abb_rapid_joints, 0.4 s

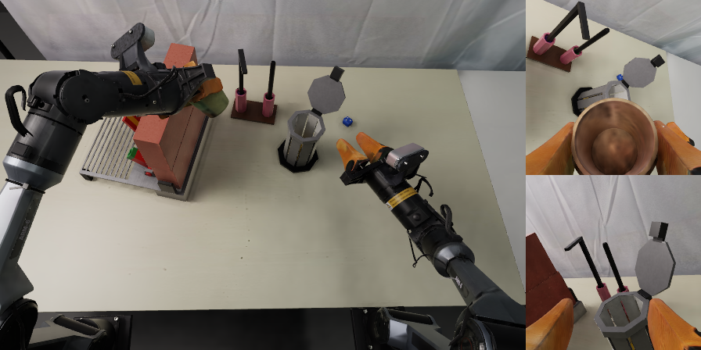R joints -12 78 -23 -50 -57 51, 343 -220 244, 88 47 -9, 41 -84 -35, 56. L joints -21 90 -95 -29 57 -23, 369 64 369, 51 -59 -62, -5 -75 66, 55. Camera 0 1 847, 41 -6 -91, -3 -100 5
T_ROB_R: MoveAbsJ [-11.9,78.1,-22.6,-50.1,-56.9,50.8], vmax, fine, tool0;
T_ROB_R: g_MoveTo 56.0;
T_ROB_L: MoveAbsJ [-20.8,89.8,-95.4,-29.2,56.6,-22.8], vmax, fine, tool0;
T_ROB_L: g_MoveTo 54.7;

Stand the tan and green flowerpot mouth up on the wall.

T_ROB_R: MoveAbsJ [-15.5,88.5,-29.6,-55.6,-54.3,47.4], vmax, fine, tool0;
T_ROB_R: g_MoveTo 54.9;
T_ROB_L: MoveAbsJ [-18.9,90.9,-97.6,-21.3,55.5,-18.4], vmax, fine, tool0;
T_ROB_L: g_MoveTo 14.2;
